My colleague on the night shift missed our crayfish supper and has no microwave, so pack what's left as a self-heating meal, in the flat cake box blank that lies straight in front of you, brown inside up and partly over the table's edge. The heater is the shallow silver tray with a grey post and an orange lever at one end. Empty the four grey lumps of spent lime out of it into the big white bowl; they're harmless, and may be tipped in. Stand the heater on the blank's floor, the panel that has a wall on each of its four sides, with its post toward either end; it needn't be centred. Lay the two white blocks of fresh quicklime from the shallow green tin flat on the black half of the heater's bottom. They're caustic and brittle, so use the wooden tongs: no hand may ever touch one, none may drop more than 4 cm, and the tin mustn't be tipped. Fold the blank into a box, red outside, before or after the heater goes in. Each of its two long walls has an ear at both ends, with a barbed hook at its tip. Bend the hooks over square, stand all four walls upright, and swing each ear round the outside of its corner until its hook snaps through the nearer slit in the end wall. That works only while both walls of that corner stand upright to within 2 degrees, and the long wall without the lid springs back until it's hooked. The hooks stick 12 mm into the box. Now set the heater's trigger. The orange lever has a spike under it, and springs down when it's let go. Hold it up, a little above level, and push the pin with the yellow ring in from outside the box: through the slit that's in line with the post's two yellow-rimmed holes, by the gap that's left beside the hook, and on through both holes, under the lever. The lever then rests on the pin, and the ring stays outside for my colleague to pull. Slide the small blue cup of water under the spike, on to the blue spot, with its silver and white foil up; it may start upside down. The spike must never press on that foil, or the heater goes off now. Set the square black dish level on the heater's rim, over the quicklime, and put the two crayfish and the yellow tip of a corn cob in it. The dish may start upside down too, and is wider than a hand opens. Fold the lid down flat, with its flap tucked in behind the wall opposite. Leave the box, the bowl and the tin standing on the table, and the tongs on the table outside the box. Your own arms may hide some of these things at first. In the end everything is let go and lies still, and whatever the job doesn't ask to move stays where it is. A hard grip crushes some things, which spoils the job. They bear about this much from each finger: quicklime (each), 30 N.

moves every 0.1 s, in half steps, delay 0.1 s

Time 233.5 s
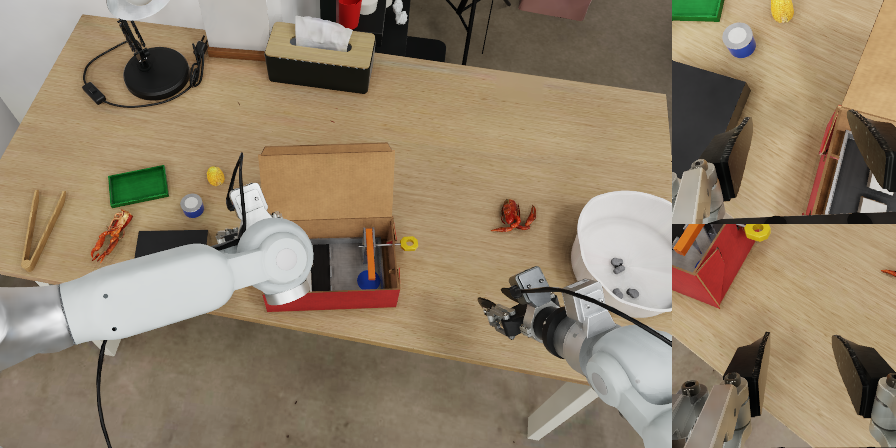C561 R566724341472576558590500543043e618633217 L463730373474580554591502541061e403652295

Re489478505 L428508535508486503500e483490490
Re487474508 L449502525506490503500
L457512528504492501500
L453520538506490501500
L439530544506486503500
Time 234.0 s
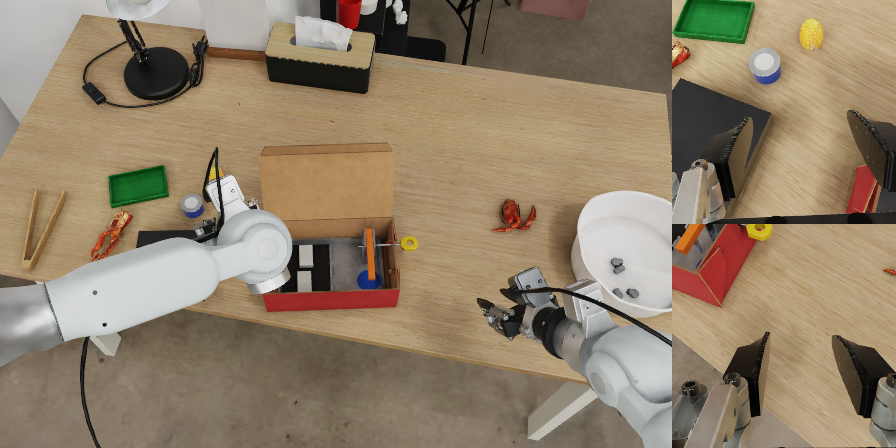C561 R566724340472577558590500544043e617630218 L451732380468577556587501548061e400652294

L459522527504490501500
Re489478507 L469534522504490501500
Re487478508 L473548526506488501500e520516512
L469558524504488503500e524520513
L476540517504492503500
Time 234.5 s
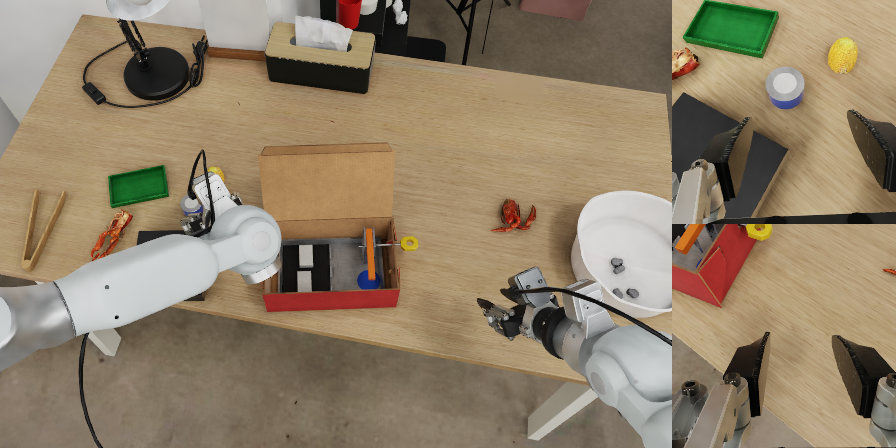C561 R566724340472577558590500544043e615628219 L442741388461574556582500557061e402656295

L480530517504494501500
L486526516
L486524516502496502500
Re491484505 L490520513
Re491484505 L493516511502496500500
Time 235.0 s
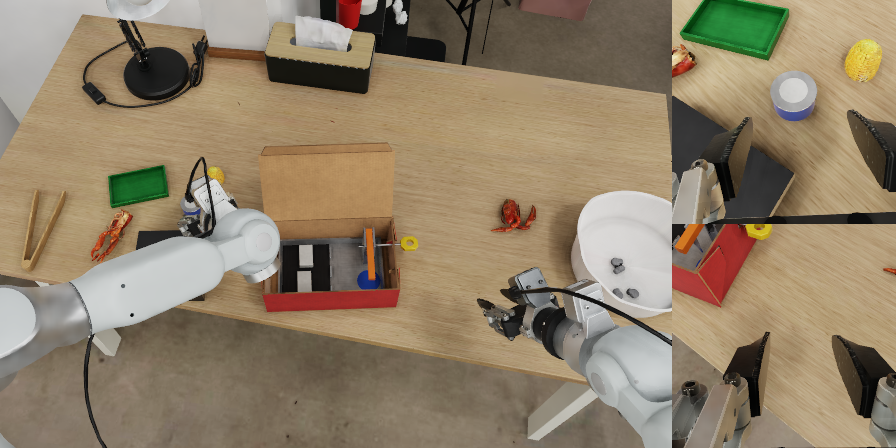C561 R566724340472577558590500543043e615627219 L438748392458572556580500560061e405660296

L491512509
L493512509
L493512509
L493512509500498502500e511500505
L495510505e510498503
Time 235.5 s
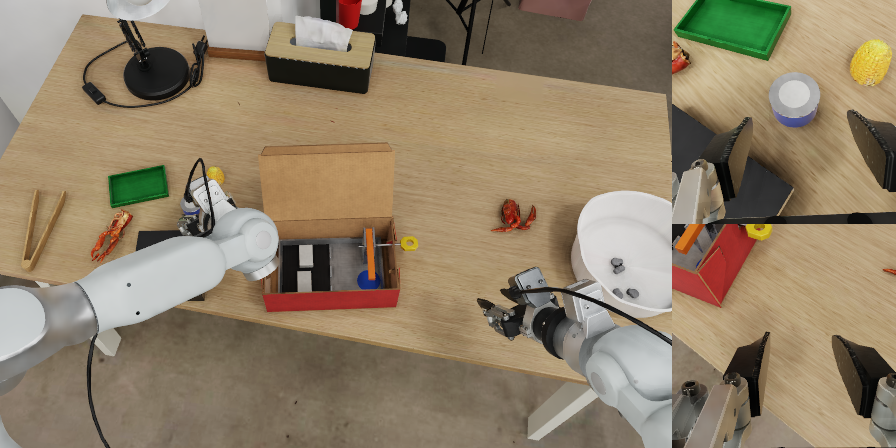C561 R566724340472577558590500543043e614626219 L436751394457571555578499562061e406662297

L499502504
L499496504
L500498502
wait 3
L493512511
L488522518
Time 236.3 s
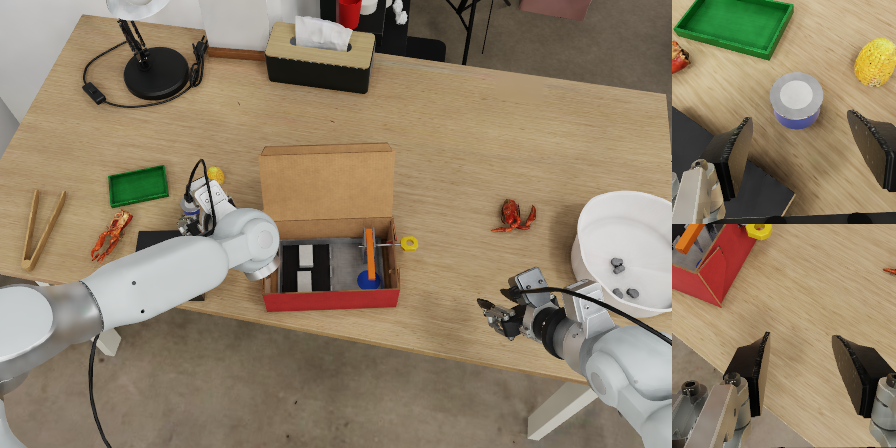C561 R566724340472577558590500543043e614626219 L436752395456571556578499562061e407663298

L482530514
L489520505
L491516505
L493514509
L491516509
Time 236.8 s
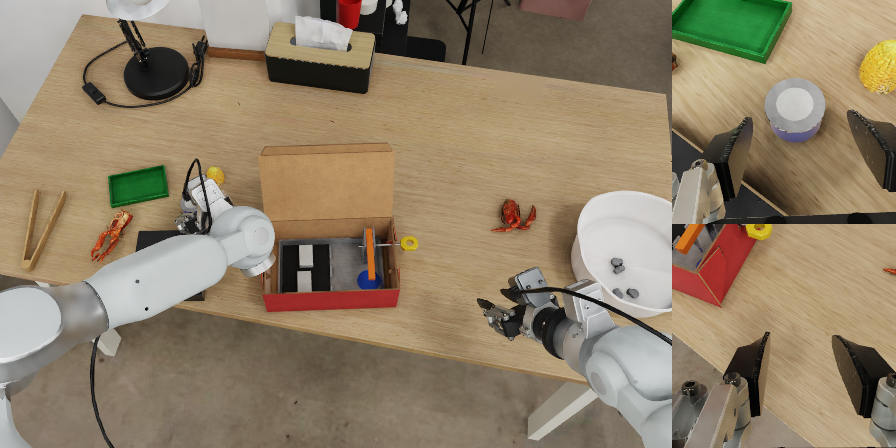C561 R566724340472577558590500543043e614626219 L433756398456571556578499562061e408665298

L491514507
L491514507
L491516507
L493514505
L494510501500500500460
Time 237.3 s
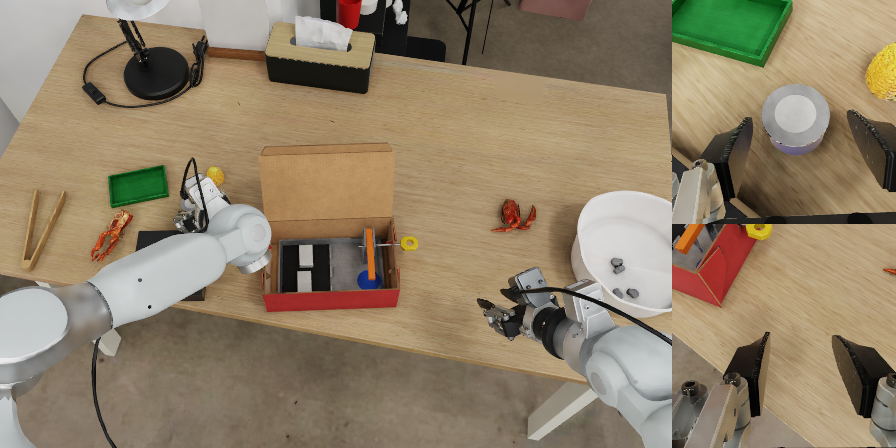C561 R566724340472577558590500543043e614626219 L432759400456571556578499563061e409667298

L498506500500500500460e494512497
L498504498500500500460
L498506496498500498460
L498506496498500500460
L498506496500500500460
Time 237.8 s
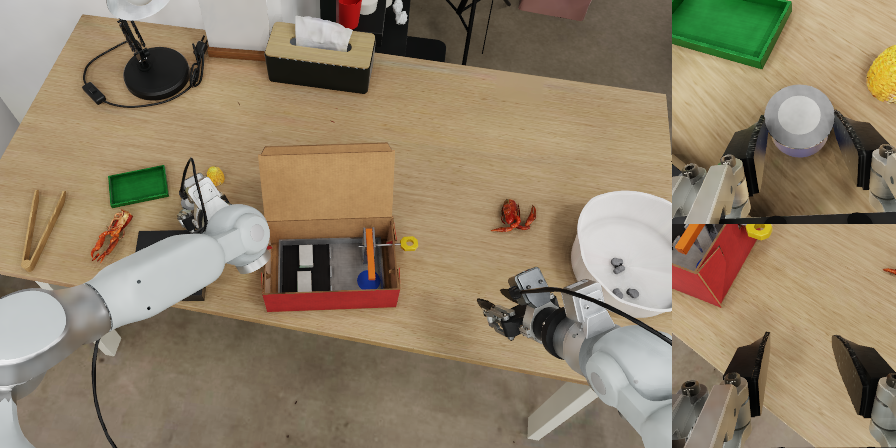C561 R566724340472577558590500543043e614626219 L431759401457571556578499562042e408669298

L498506496
L499506496
L499504496
L500504498
L500504498
L500504498
L500504498
L500504498
L501474494498510500490
L505444491498522500490
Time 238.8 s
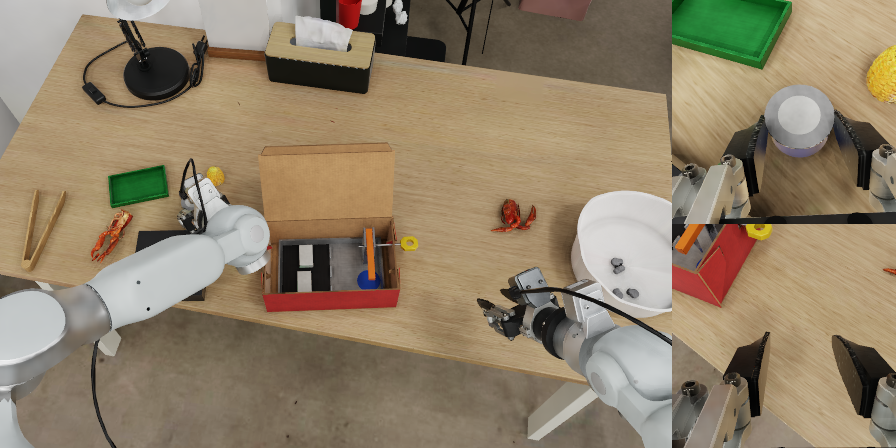C561 R566724340472577558590500543043e614626219 L431759400457571556579499561042e407668297

L520430483502532500490
L537434475504540499490
L549450459502544500490
L547452458502542498490e430478457
L549452457502542498490e434486456
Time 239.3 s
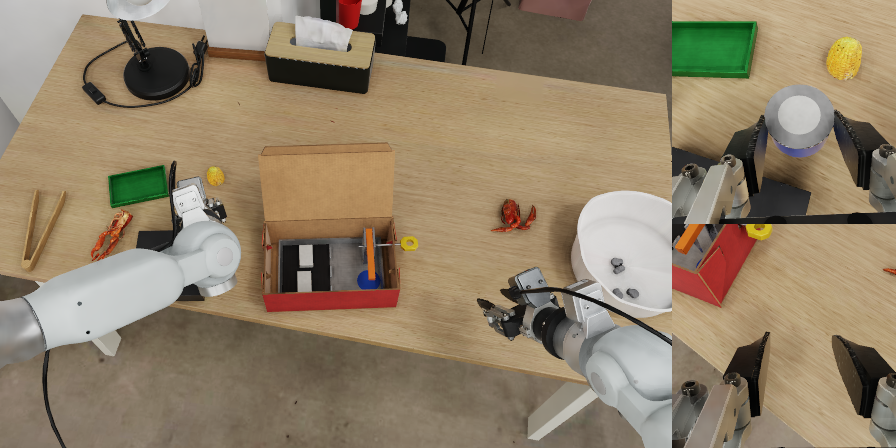C561 R566724340472577558590500543043e614626219 L437748393476571566594500534042e391658290

L547452458502540498490
L549450457502540500490
L547450458502540500490
L547454458502542500490
L545454458502540498490e452496454
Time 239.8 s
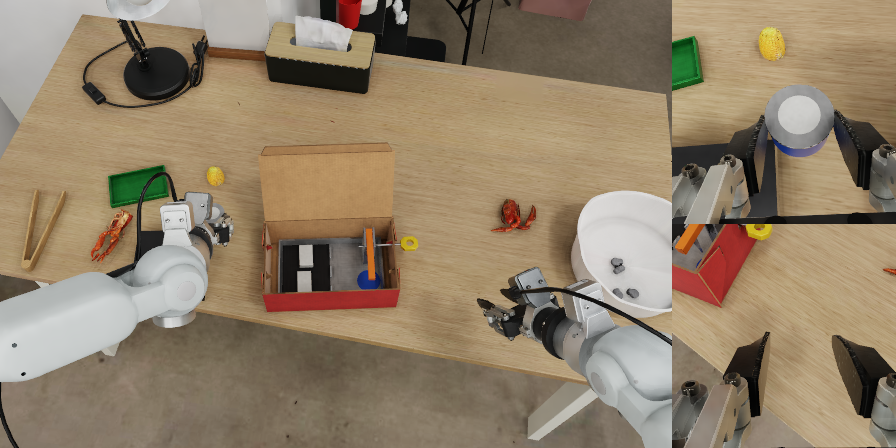C561 R566724340472577558590500543043e614626219 L448738382502572570600499498042e377654279

L545456458502540498490e458500457
L549456459504540498490
L551462461504540499490
L554466463502540500490
L556472467502540500490
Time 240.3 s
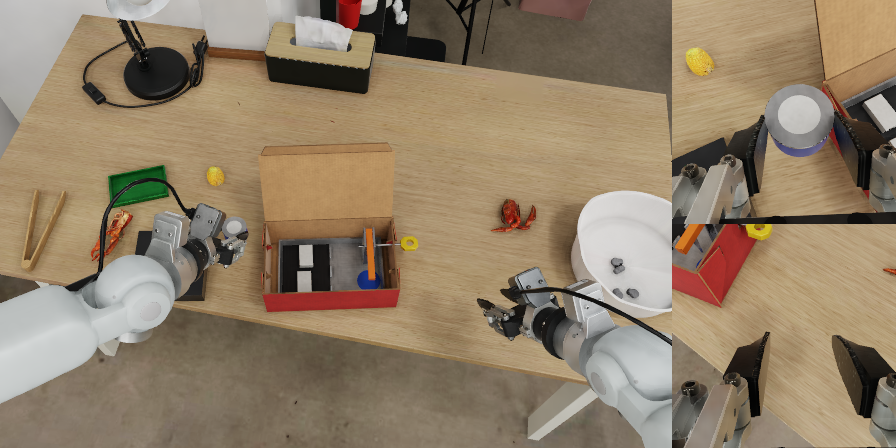C561 R566724340472577558590500543043e614626219 L460731370528571564592499462042e369653270

L559472470504538499490
L561482472502538500490
L563488476502540500490
L563498486502538500490
L561504492502538500490
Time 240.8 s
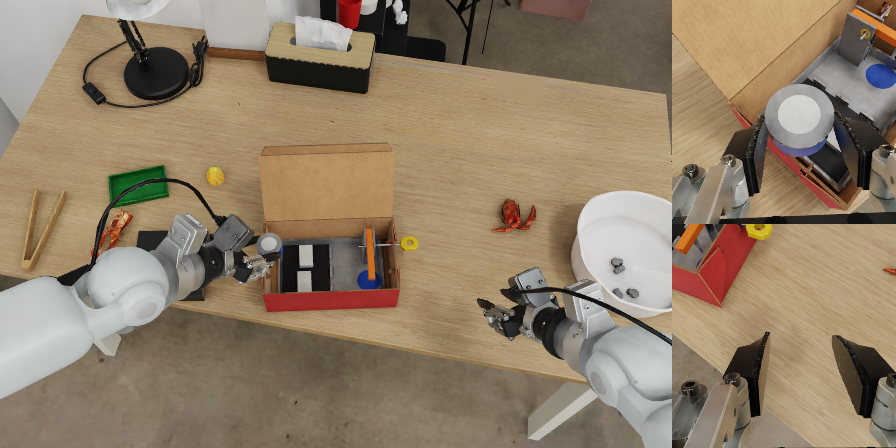C561 R566724340472577558590500543043e614626219 L476728361550571550572498431042e369651270

L562514498502538500490
L559520505502538500490
L559526506502538500490
L558528511502538500490
L558530509502538502490
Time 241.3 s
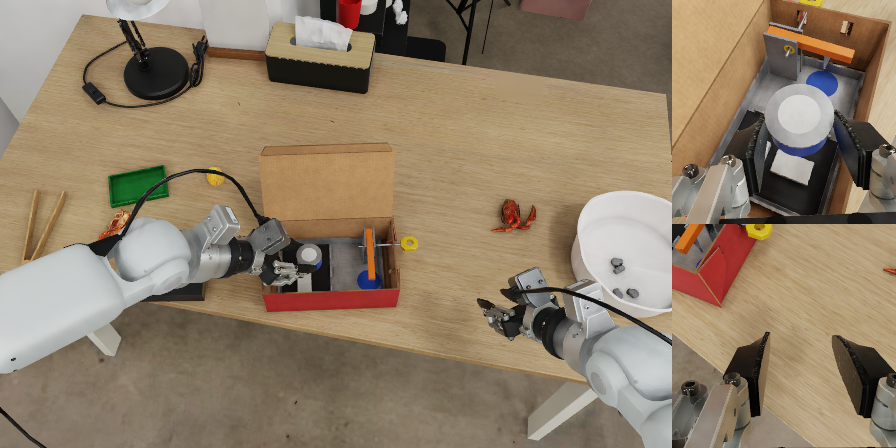C561 R566724340472577558590500543043e614626219 L493733359565570529543498410042e379651280

L556532511502538502490
L532518512502522500490
L522520515502518500490
L527520509502522500490
L535524508502522502490
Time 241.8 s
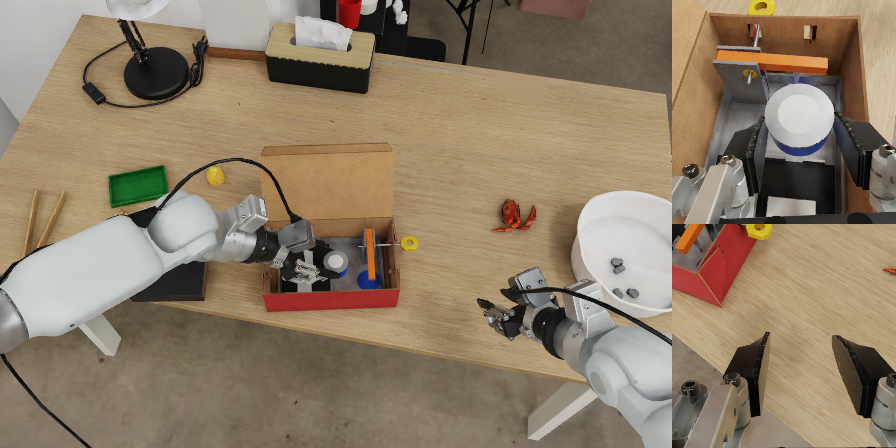C561 R566724340472577558590500543043e614626219 L504740359570570511517498401042e392653290

L517512510502512500490
L505512509502508500490
L501516508502508500490
L504518503502508500490
L502516504502508500490
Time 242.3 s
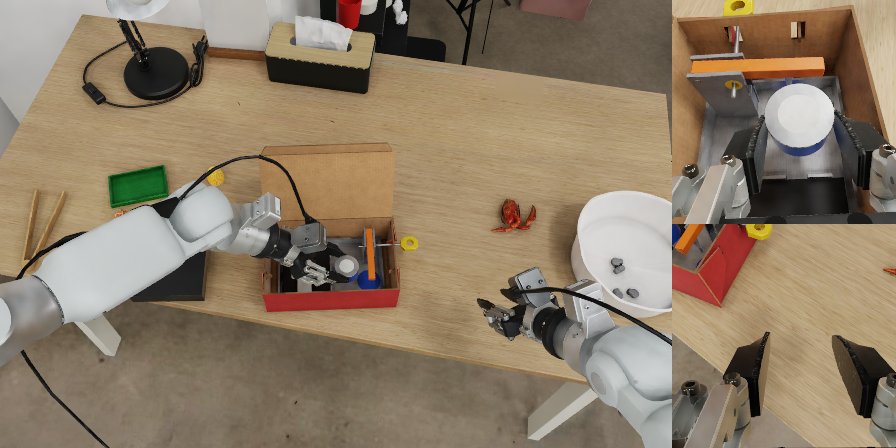C561 R566724340472577558590500543043e614626219 L508745360571570503506498400042e400657294

L502512504502506502490
L503512506502506502490e509518505
L502510504502506500490e509520505
L505508505500504498490
L505502505
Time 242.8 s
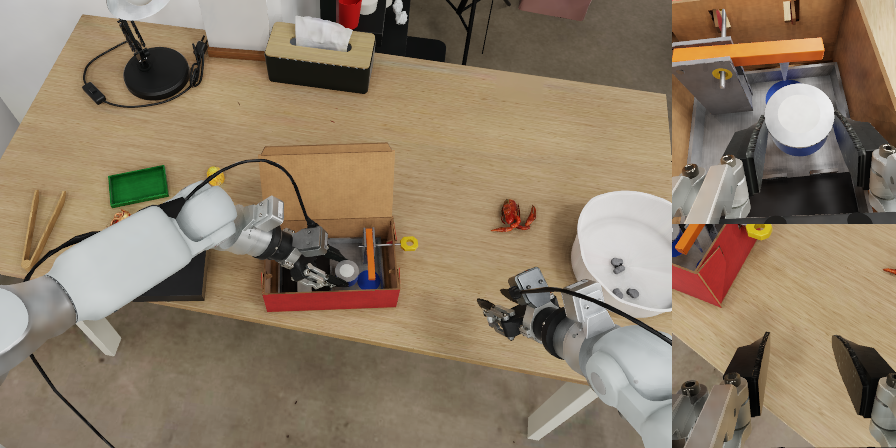C561 R566724340472577558590500543043e614626219 L508750359571571499501498400042e402660295

L503496506
L501494504
L502494504
L502494504
L502494504
L502494502
L500496502
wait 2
L501520504502502498490
L501542506501504496490
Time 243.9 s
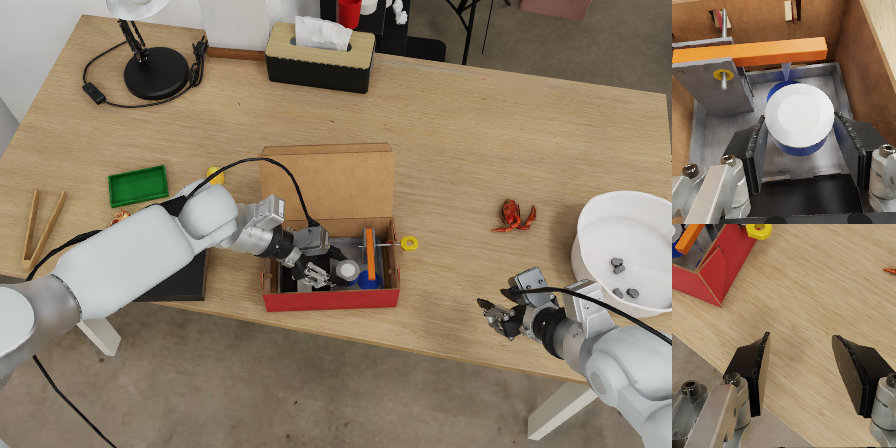C561 R566724340472577558590500543043e614626219 L508750360571570499499499400042e403662296

L504552501
L510542501
L520522501
L526510501
L528504500
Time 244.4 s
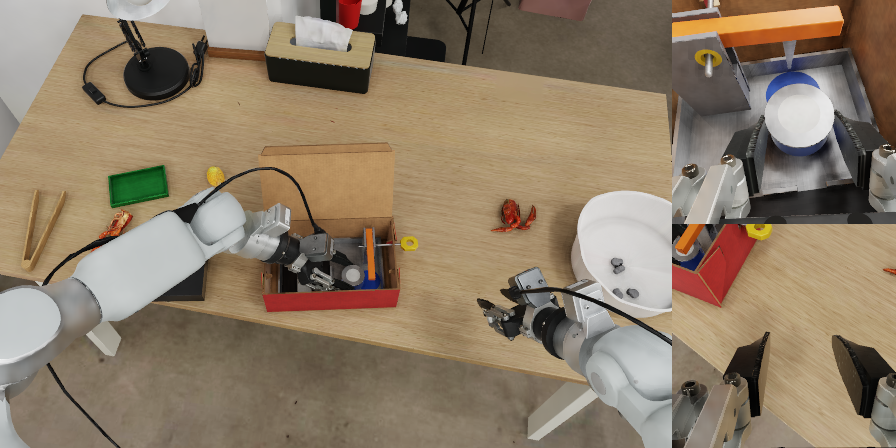C561 R566724340472577558590500543043e614626219 L511758361572569498498499400042e408667298

L524502501
L518504502e506514501
L514504502e504514501
L516504500
L514504500
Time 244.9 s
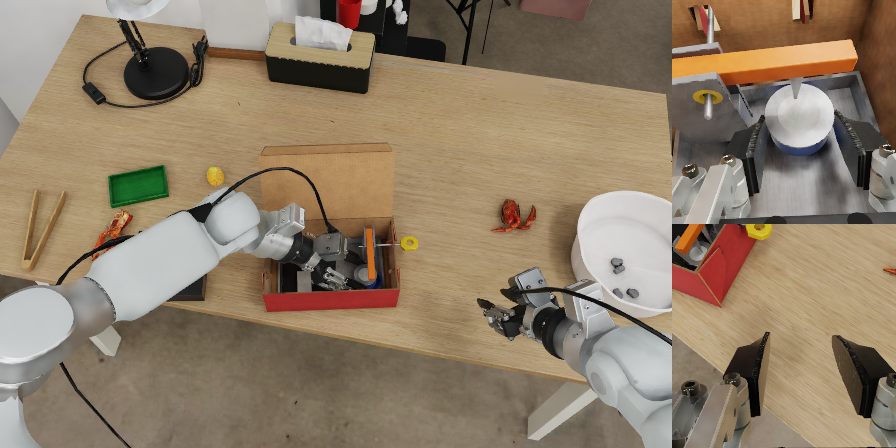C561 R566724340472577558590500543043e614626219 L517757361572569498498500400042e411668299

L514504500
L508504501
L504506499
L502506498
L502506498
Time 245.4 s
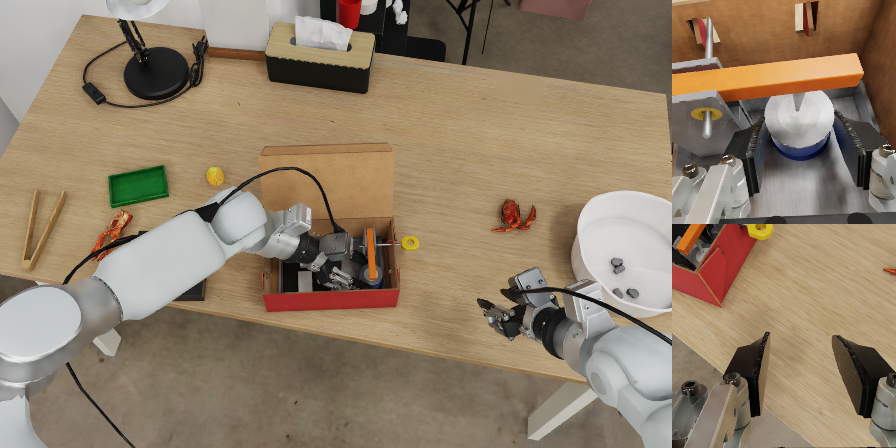C561 R566724340472577558590500543043e614626219 L519758362572569498498500400042e412669299

L500504498
L500504498
L500504498
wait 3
L500502498500500500514
L500502498500500500507
L500502498500500500505
hold
L499498504
hold
L470490504500498500500
L442480503
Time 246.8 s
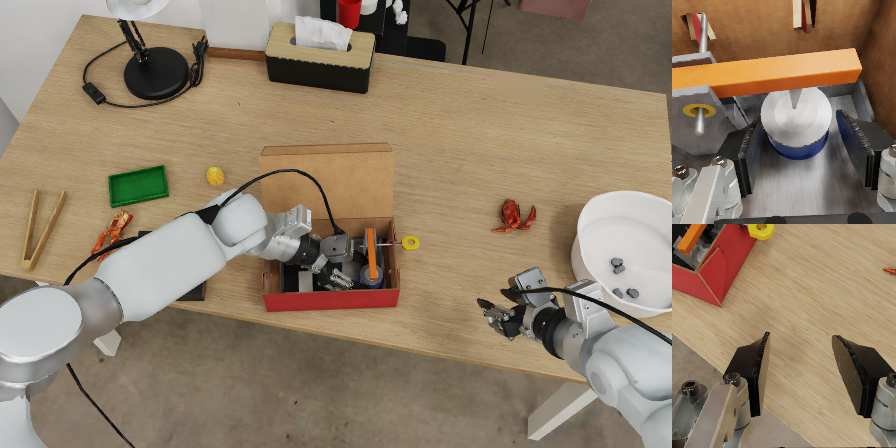C561 R566724340472577558590500543043e614626219 L519758361572569498498499400048e411669299

L446482505
L460462517498484502500
L461440525495470505500
L461414527497464504500
L474404519497464504500e440466469
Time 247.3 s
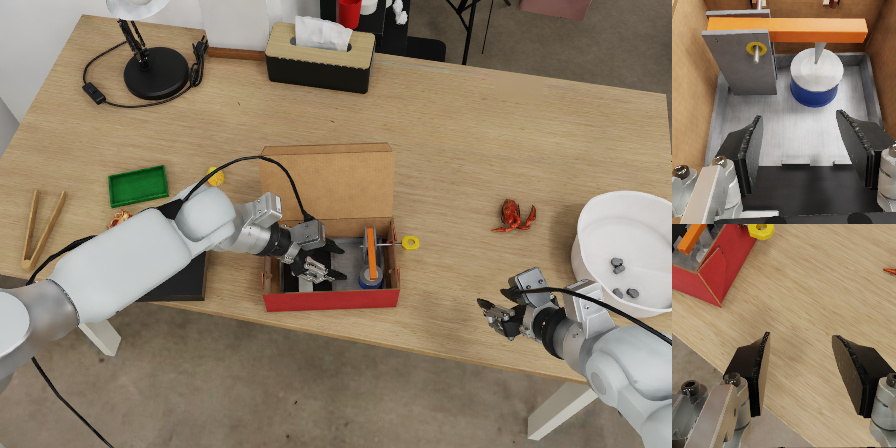C561 R566724340472577558590500543043e614626219 L505750366569572508515496401048e400663294

L469426498496470502527e437478464
L456446487496472501527
L454474488496478502519
L454480486496480502506
L444484487496476502500
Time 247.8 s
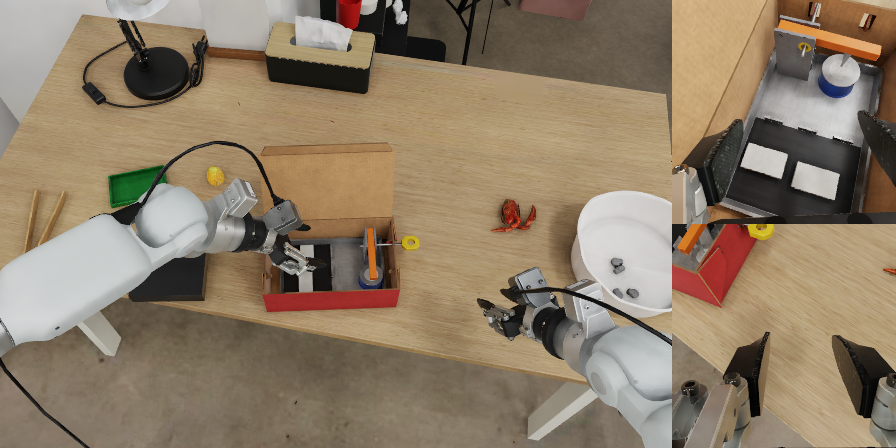C561 R566724340472577558590500543043e614626219 L494737366562575523541494409074e385657286

L442488491496478502500
L446490489496478502500e465474466
L438490490497474504500e465470464
L440494492499478504500
L443498495497478504500
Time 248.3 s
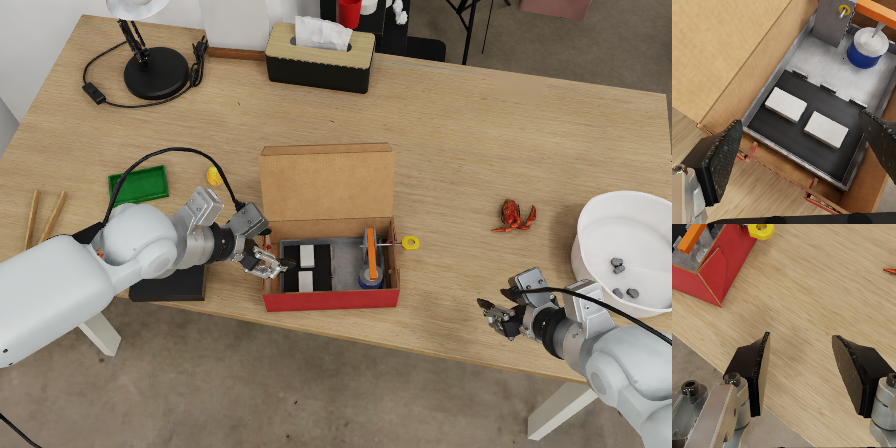C561 R566724340472577558590500543043e614626219 L478735365553578534561493421074e375653277

L436500502495474505500e476482473
L442496505496478502500e483474476
L441498512499478504500
L436502518497474504500
L444502517496476502500
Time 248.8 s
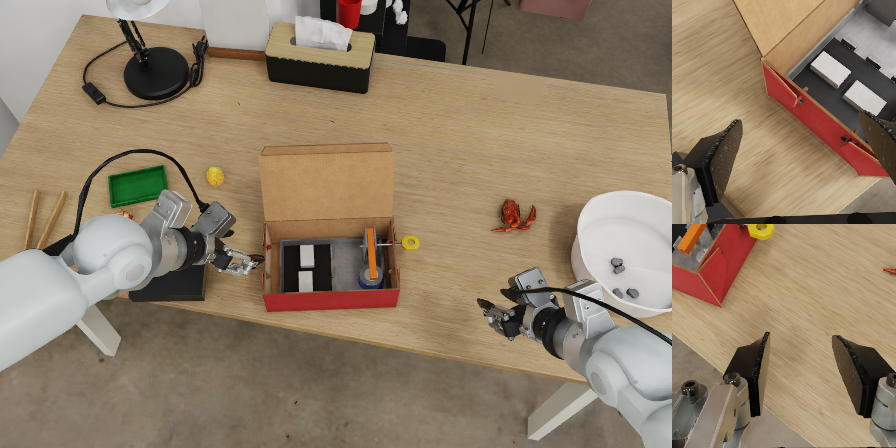C561 R566724340472577558590500543043e614626219 L463736366542581541577492436074e370650271

L445502523497476504500e499478494
L439504530497474504500e506472499
L446502533499478504500
L444506535499476504500
L443508542497472504500
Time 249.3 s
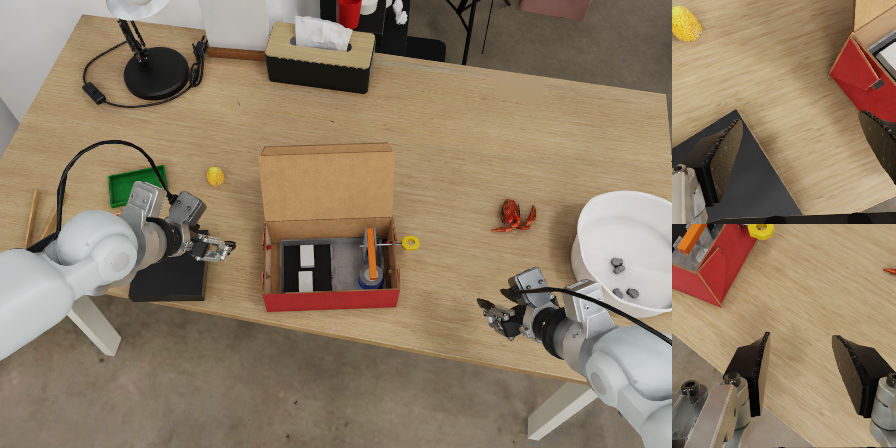C561 R566724340472577558590500543043e614626219 L448737372530584546589493455074e370647270

L453506538497476504500e520478516
L453510538497476504500e525474519
L443508546497472506500
L447508543499476504500
L453510540499476504500
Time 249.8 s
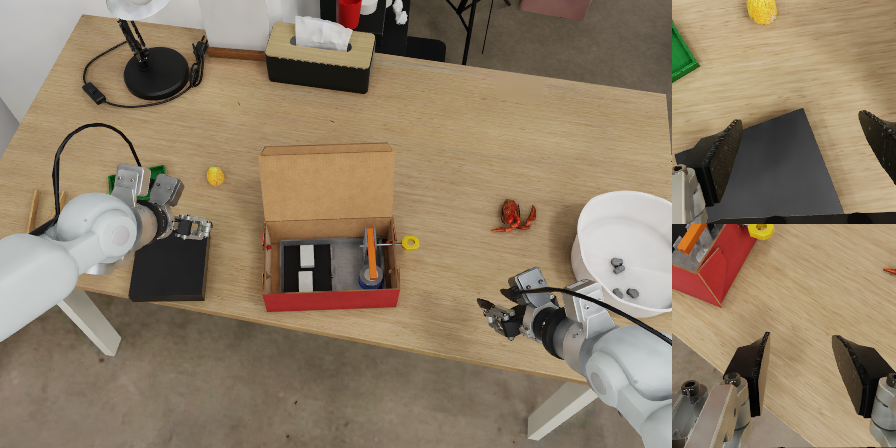C561 R566724340472577558590500543043e614626219 L436739381516586548597496476074e375644274

L452518536497476504500e529490522
L458514536496480502500e531486524
L465508527498486502500
L476510519501488504500
L489520511500490502500
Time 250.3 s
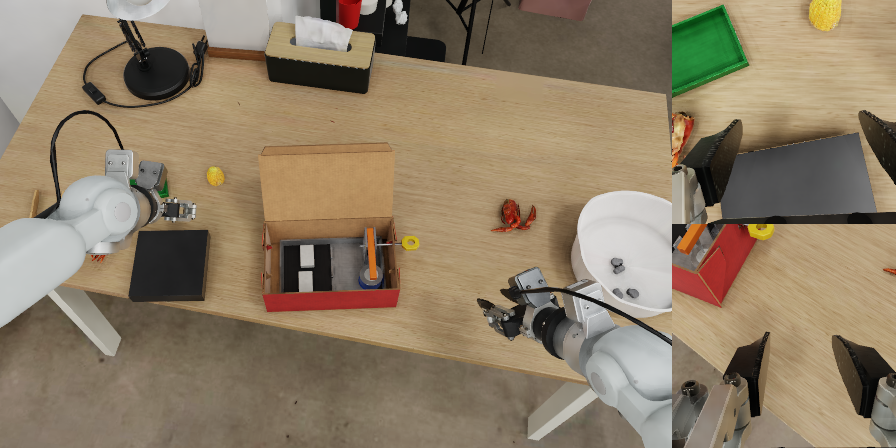C561 R566724340472577558590500543043e614626219 L427743388505588548600498493074e380643279

L495526505498492500500
L491522505498492500500e518494512
L493516507500494502500e520490512
L493512507500494502500
L495510507500494500500
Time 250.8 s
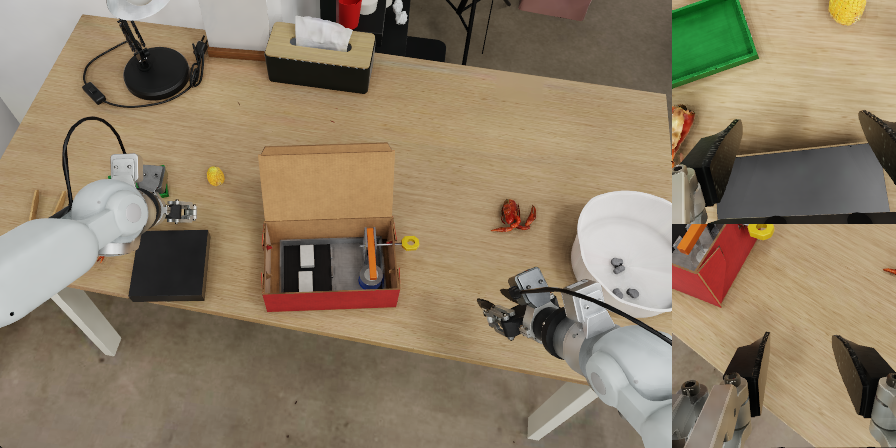C561 R566724340472577558590500543043e614626219 L425748389501588547600499500074e384643282

L495512505500494502500
L496510502
L500506502
Le506494503
Le506492503
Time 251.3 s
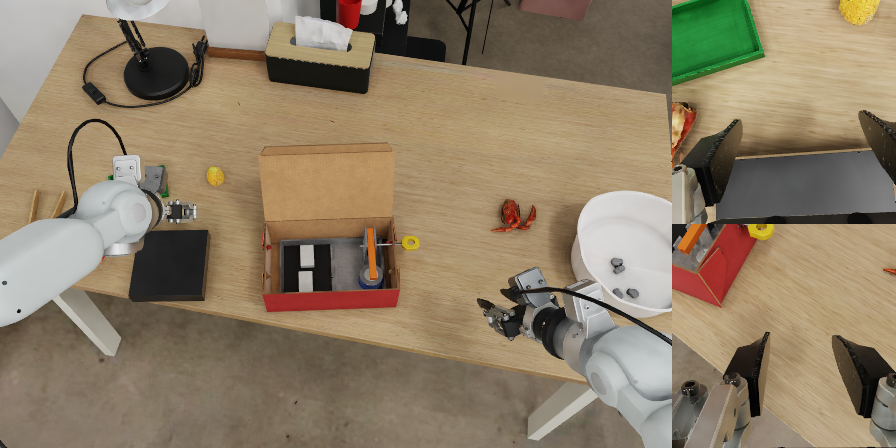C561 R566724340472577558590500543043e614626219 L424750390499588547600500503074e385643283

L501496504
L501494504
L501496504
hold
hold
